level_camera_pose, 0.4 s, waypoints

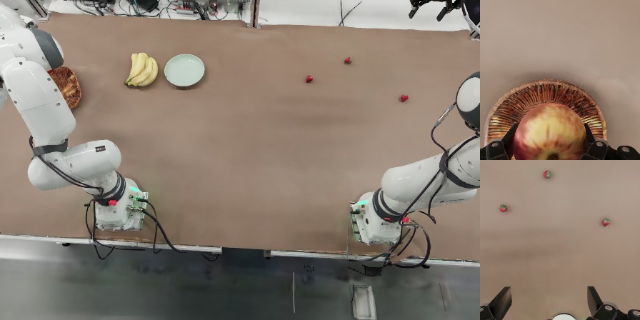R 606 642 754, -3 99 -11, 100 2 -9, 84. L -890 1021 878, 1 100 1, 93 -1 36, 70. Camera 1120, 1 93 37, 100 -1 0
R651660439497599489600502491084 L278755469501600501593499536070

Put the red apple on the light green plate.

R651660439497599489600502491085 L317748472500600499596500528030
